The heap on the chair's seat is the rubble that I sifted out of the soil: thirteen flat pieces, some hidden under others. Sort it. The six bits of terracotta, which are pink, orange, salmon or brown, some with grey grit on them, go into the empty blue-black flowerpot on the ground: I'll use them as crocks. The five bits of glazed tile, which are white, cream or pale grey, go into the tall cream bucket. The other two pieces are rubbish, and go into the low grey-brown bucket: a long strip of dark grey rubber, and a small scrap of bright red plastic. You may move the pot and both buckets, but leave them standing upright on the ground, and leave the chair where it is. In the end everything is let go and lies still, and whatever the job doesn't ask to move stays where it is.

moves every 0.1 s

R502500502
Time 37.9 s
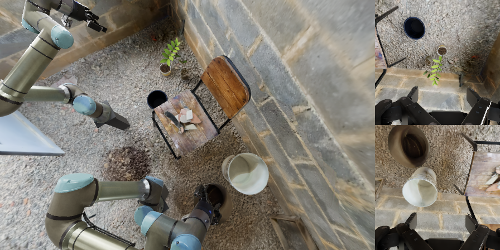C579 R527692206539588527447498584087 L384689427541587526445501583087

R507500508499497502500
R515502518498493504500
R523504530497489505500
R529509543497486506500
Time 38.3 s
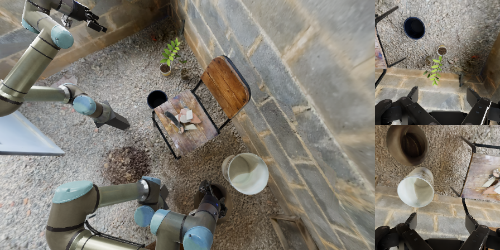C579 R533694214532590528439497579087 L384689427541587526445501583087

R533515558496483507500
R534524575494480508500
R531534592492479508500
R523545607491478508500
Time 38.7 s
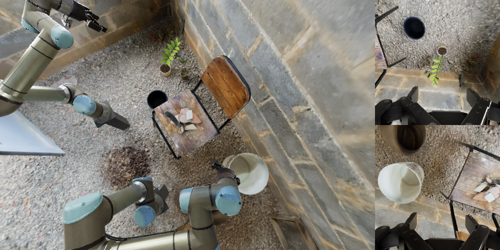C579 R544703242516595527421496562087 L384689427541587526445501583087

R511557621490477507500
R495568630489476505500
R478577634489476504500
R481551585493485502500
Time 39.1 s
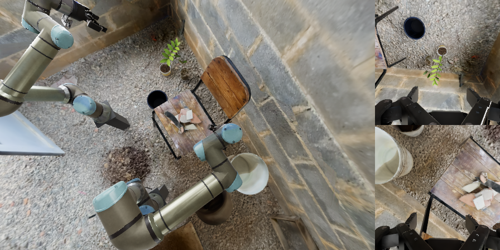C579 R542727288503599516407497537087 L384689427541587526445501583087

R470555582493486502500
R458563587492485501500
R461556577493487501500
R458553564494488500500
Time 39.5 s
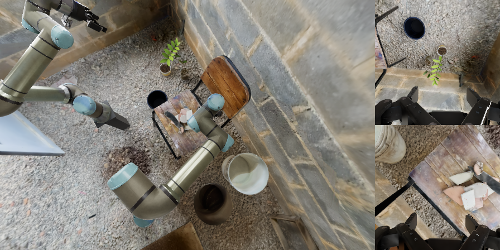C579 R529747315500600508402498521087 L384689427541587526445501583087

R452555562495488500500
R436569573493485500500
R449553551495489499500
R467533530497493499500
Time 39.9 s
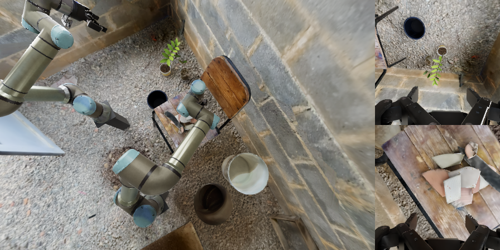C579 R510768336500600501400500506087 L384689427541587526445501583087

R486515513499497499500
R497504503
hold
hold
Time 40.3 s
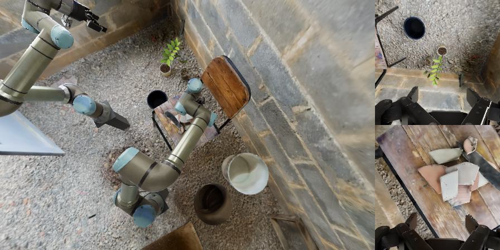C579 R508770338500600500400500504087 L384689427541587526445501583087

hold
R497508492501500504500
R490522474502501510500
R482532457504501516500
R482526460505501514500
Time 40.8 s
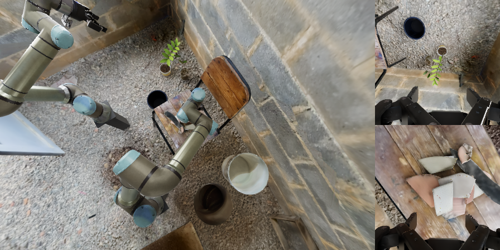C579 R504778328487599503401487505087 L384689427541587526445501583087

R490512478504501508500
R498501494
R501498500
hold
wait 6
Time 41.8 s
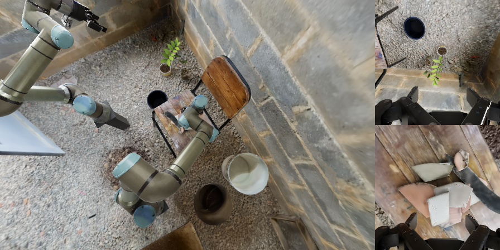C579 R502780325483598506402482505087 L384689427541587526445501583087

R500504502498499500477
R500508504496498500477
R499513505495497500477
R499515505495496500492
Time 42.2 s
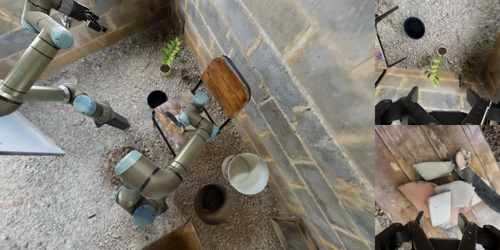C579 R503782326483598501402483504064 L384689427541587526445501583087

R499515505495496500500
R499515505495496501500
R498515503497498501500
R497516501
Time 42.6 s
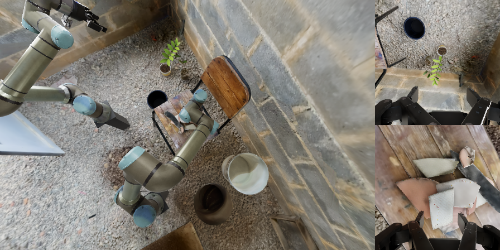C579 R502787328482598496402482501064 L384689427541587526445501583087

R497514499
R497513499
R498509499
R498507499
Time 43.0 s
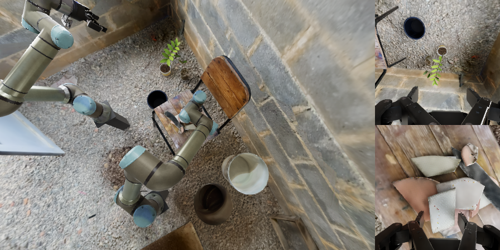C579 R502790328482598496402482501064 L384689427541587526445501583087

R498505499499500500460
R498504500499500500460
R499504500499500500460
R499503500500500500460
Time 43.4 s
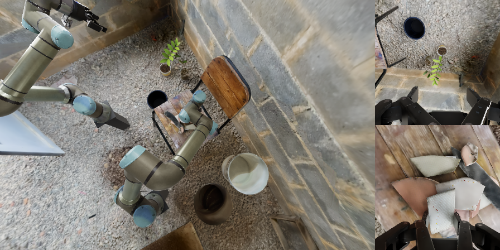C579 R502790328482598496402482501047 L384689427541587526445501583087

R499503499500500500460
R499502499500500500460
R500500500500500500460
R500500500
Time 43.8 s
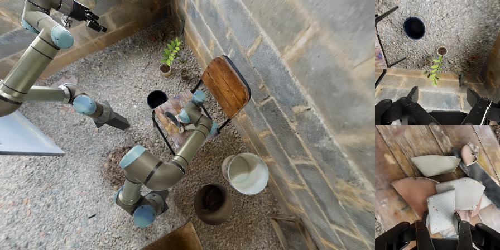C579 R502790328483598496402483501047 L384689427541587526445501583087

hold
hold
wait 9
R500494500
R500489500
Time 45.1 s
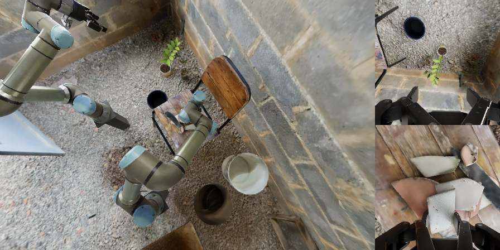C579 R501789327482598496402482501047 L384689427541587526445501583087

R500484501
R501483501
R501483501
R501483501
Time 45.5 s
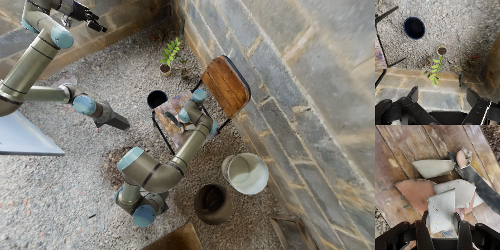C579 R501784327482598496402482501047 L384689427541587526445501583087

R501484502
R501483502
R501489501
R501494501
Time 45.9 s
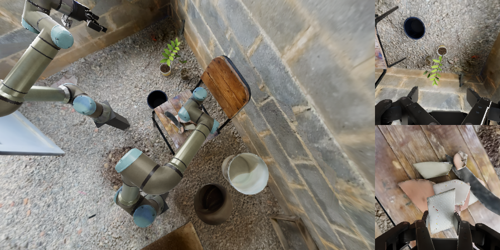C579 R502779327482598496402482501047 L384689427541587526445501583087

hold
hold
R508500495500502500490
R529500480499509500490
R558501456498519499490
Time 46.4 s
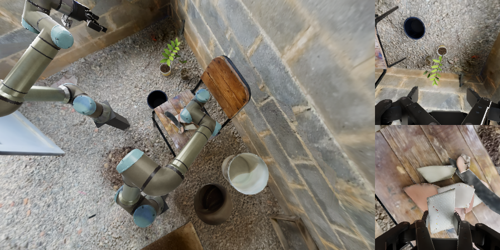C579 R508779323482598497402483508047 L384689427541587526445501583087

R583502430498528498490
R596504406498534497490
R598504386497539497490
R591505371496542498490
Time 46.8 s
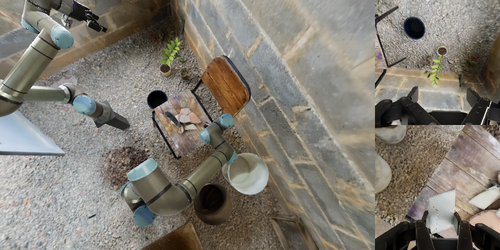C579 R542781287485599500415486550047 L384689427541587526445501583087

R555503415498528499490
R544504412498528499490
R539504402498530499490
R543506371496539499490
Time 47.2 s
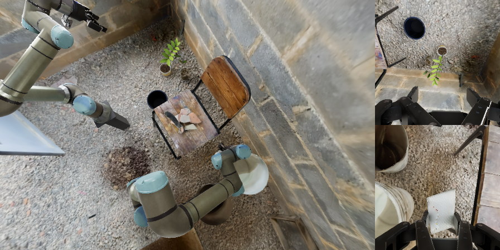C579 R560782250486599503442489581047 L384689427541587526445501583087

R527505392497533499490
R515504416497526499490
R507502447499516499490
R502501477499507499490
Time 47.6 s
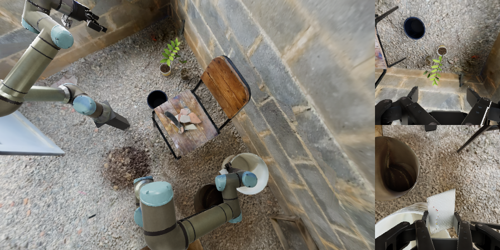C579 R565784222488599504468492594047 L384689427541587526445501583087

R501500495
hold
hold
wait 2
R504503501500499500490
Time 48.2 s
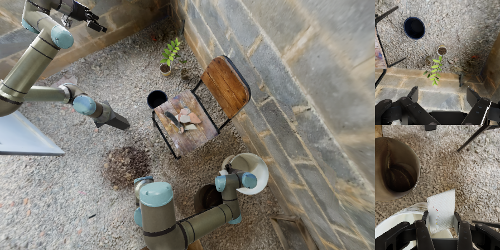C579 R566784221489599504469493595047 L384689427541587526445501583087

R513509502500495501490
R527520504500490501490
R541532505501485501490
R551545507501482501490
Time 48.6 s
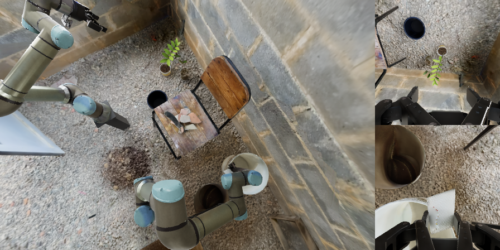C579 R576792223488599503456492590047 L384689427541587526445501583087

R558557508501478501490
R561570509500476501490
R560583510501473501490
R555595510501472502490
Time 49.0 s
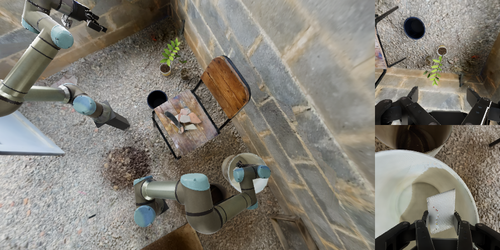C579 R599818226486599500431490572047 L384689427541587526445501583087

R549603509501471502490
R539609508501471503490
R529610506502472503490
R518608505502474503490
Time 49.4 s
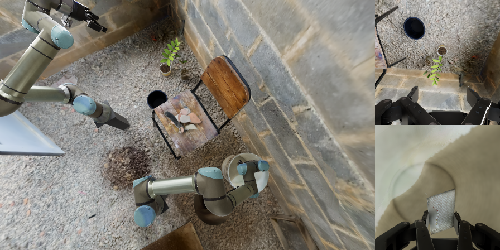C579 R613857229484599496410487542047 L384689427541587526445501583087

R509601503502476502490
R502591502501478502490
R498576500501482502490
R496558500501487502490
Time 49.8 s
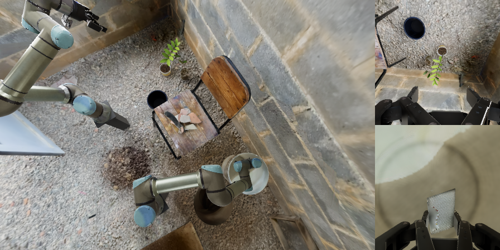C579 R614888229483598493403484517047 L384689427541587526445501583087

R496536500501492502490
R497516500500497501490
R498505500
R498502500
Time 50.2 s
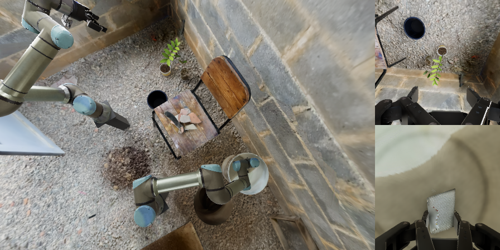C579 R613894229482598493402483513047 L384689427541587526445501583087

hold
hold
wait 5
R500500500500500500516
R500501500500500500516
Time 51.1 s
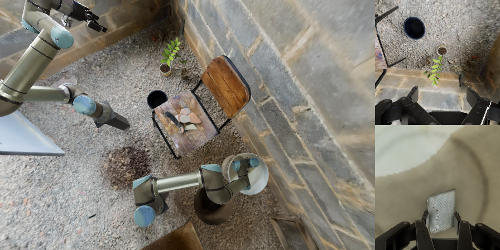C579 R613894230482598493402483513048 L384689427541587526445501583087

R500500500500500500516
R500499500500500500513
R501498500
R501498500
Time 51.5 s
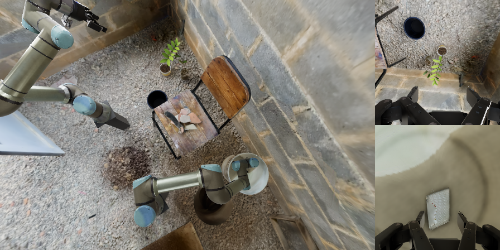C579 R613895229481598493402483513063 L384689427541587526445501583087

R502498500
R502498500
R502498500
R502498500
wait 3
R501495500
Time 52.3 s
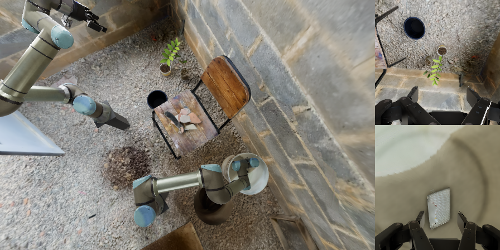C579 R613894230482598493402483513063 L384689427541587526445501583087

R503481501
R504461503500501499500
R503440504500501498500
R501422506501502497500
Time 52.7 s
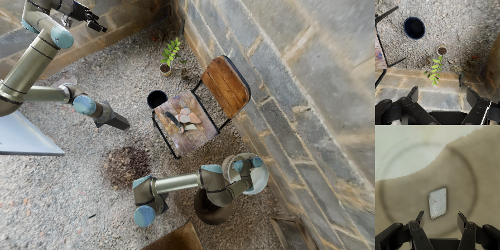C579 R615878230483598493402484514063 L384689427541587526445501583087

R498408506501502497500
R491397505501503497500
R480390504501503497500
R470387502501503496500
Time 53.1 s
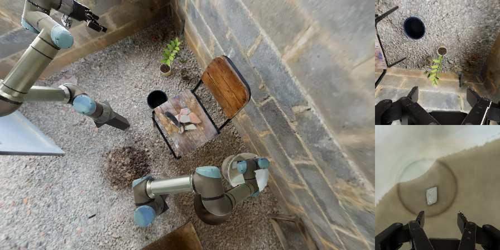C579 R610840232487599495402488517063 L384689427541587526445501583087

R460389500501503496500
R451394498501503496500
R443402496501503497500
R438413495501503497500
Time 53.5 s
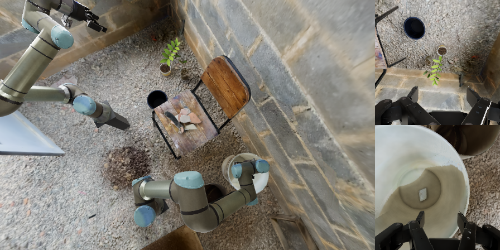C579 R592802231492600496402493521063 L384689427541587526445501583087

R436425493501503497500
R437438493501503497500
R442451493501503498500
R450464494501502498500
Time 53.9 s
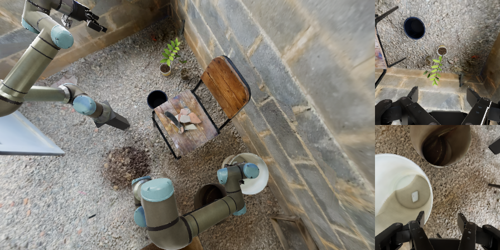C579 R570779228495600498403496524063 L384689427541587526445501583087

R462476495
R476486497
R490495499
R496500500
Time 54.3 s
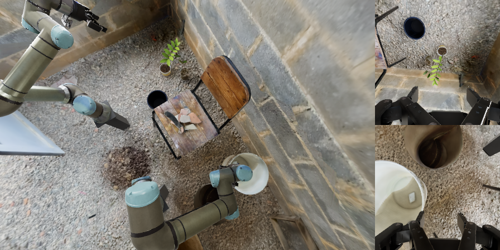C579 R562774227496600498403497525063 L384689427541587526445501583087

R498502501
R499502501
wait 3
L505501500500501500500
L521505500499504501500
L544512498498509503500
L569519495497514505500
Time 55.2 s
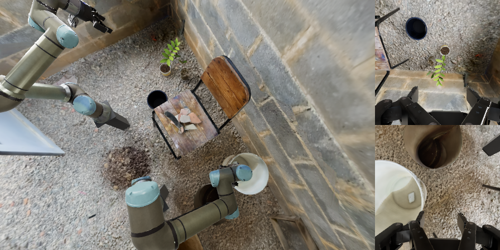C579 R562774227496600498403497525063 L394692427541589522451501587087

L590527486496518507500
L608534474496521508500
L621542457496524510500
L629550438497526511500
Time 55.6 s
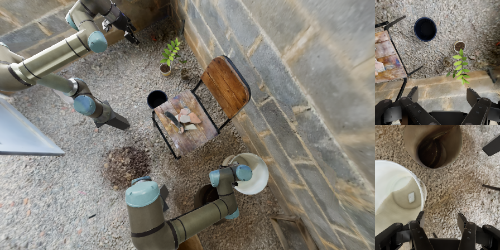C579 R562774227496600498403497525063 L434705415534594507477502597087

L583534455499517507500
L583539441500518507500
L591549418500521509500
L580544425500519508500
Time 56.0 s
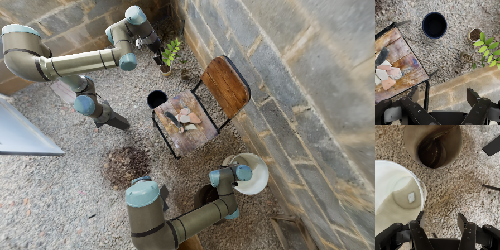C579 R562774227496600498403497525063 L468722390524597498502501600087

L569546417501518508500
L568555397502521509500
L559550407501519508500
L545549406502518507500
